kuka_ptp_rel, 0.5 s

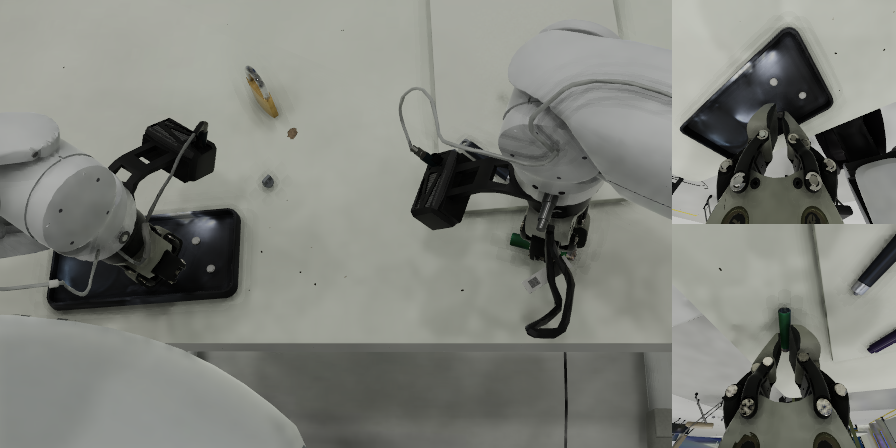R joints -12 -47 -17 -87 -25 -25 60, 409 -226 25, 0 2 -100, 97 -23 0, 11. L joints 22 -48 11 -101 8 34 -51, 369 150 23, 15 -8 -99, -48 -88 -1, 7. Camera 3 -215 860, 44 21 -87, 12 -98 -17

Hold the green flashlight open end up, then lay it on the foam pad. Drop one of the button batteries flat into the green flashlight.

R: PTP_REL {A1 -1.25, A2 12.01, A3 3.64, A4 -10.09, A5 -2.91, A6 0.68, A7 -16.26}
R: GRIP(0.0)
L: PTP_REL {A1 -5.46, A2 3.23, A3 -1.71, A4 -6.69, A5 -1.32, A6 2.29, A7 -5.81}
L: GRIP(0.0)
